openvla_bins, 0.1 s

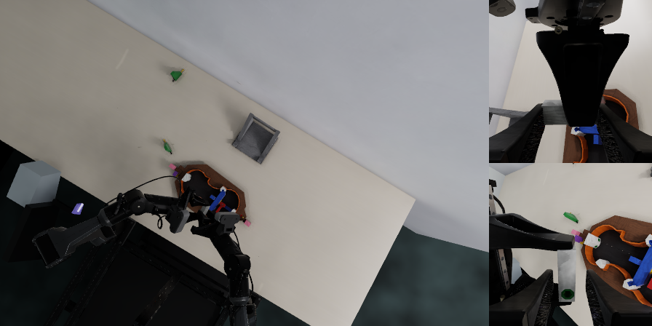R -134 173 1046, -52 -56 65, 73 10 67, 32. L -145 158 1045, 80 19 57, -45 81 37, 53. Camera 1314, -1 -8 -100

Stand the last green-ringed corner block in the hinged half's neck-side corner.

128 128 128 128 128 128 84 128 128 128 128 128 128 29
